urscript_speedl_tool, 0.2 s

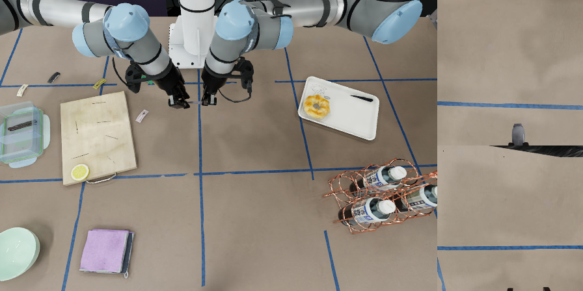R -79 646 445, 34 94 1, -5 1 100, 34. L -16 653 451, -22 98 -2, 6 0 -100, 11. Camera 810, 4 91 41, 100 -4 0

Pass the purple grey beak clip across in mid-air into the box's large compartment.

speedl(in_tool([0.002, 0.001, -0.002, 0.00, 0.00, 0.00]), a=5) # right
rq_move(156) # right
speedl(in_tool([0.003, -0.001, -0.001, -0.01, 0.01, -0.01]), a=5) # left
rq_move(254) # left
